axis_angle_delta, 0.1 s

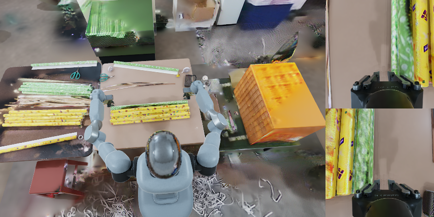R 680 -231 22, 25 24 -94, 96 3 27, 20. L 656 431 20, 26 -15 -95, -96 -4 -26, 20. Camera -141 5 1435, 45 -2 -89, -7 -100 -1

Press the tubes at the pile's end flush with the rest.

right position: -0.1 0.6 -0.1; rotation: -0.29 0.58 -0.76 0.3; gripper: 2.0
left position: 0.0 -1.0 0.1; rotation: -0.30 0.12 -0.95 0.3
